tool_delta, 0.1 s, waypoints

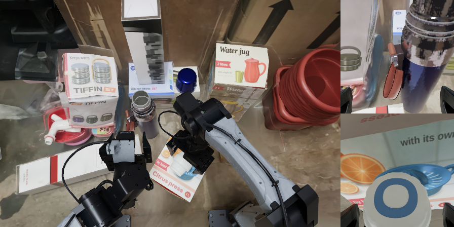R 43 706 112, -25 92 -31, 76 -1 -65, 81. L -118 651 171, -5 36 93, 100 0 5, 87. Camera 870, 0 94 35, 100 0 0

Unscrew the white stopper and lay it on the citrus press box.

R491499459512500494501 L499499500500500500501
